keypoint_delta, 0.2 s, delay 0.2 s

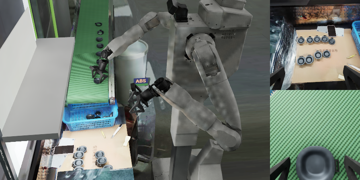R -290 1153 1832, -39 89 -23, -69 -12 72, 83. L -23 944 1223, -79 61 -7, -8 1 100, 89. Base. Head -6 61. Camera 1418, 0 56 83, 100 0 0

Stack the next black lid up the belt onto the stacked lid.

R499503500503500497497499504 L500500500500499500500500500 B500500500
